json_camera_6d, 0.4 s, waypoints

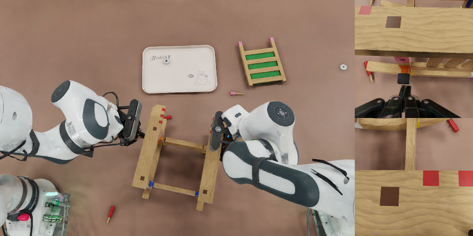R 150 110 959, -25 34 90, 16 -91 39, 32. L -128 63 981, 49 38 79, -17 92 -34, 0. Camera 1034, -2 -35 -94
{"right": {"position": [0.150, 0.110, 0.959], "rotation": [-0.954, -0.242, -0.177, 0.158, -0.907, 0.390], "gripper": 0.032}, "left": {"position": [-0.128, 0.063, 0.981], "rotation": [0.857, -0.026, -0.515, -0.175, 0.925, -0.337], "gripper": 0.000}}

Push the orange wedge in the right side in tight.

{"right": {"position": [0.163, 0.109, 0.959], "rotation": [-0.944, -0.255, -0.211, 0.164, -0.914, 0.372], "gripper": 0.031}, "left": {"position": [-0.129, 0.063, 0.981], "rotation": [0.857, -0.028, -0.514, -0.172, 0.925, -0.338], "gripper": 0.000}}
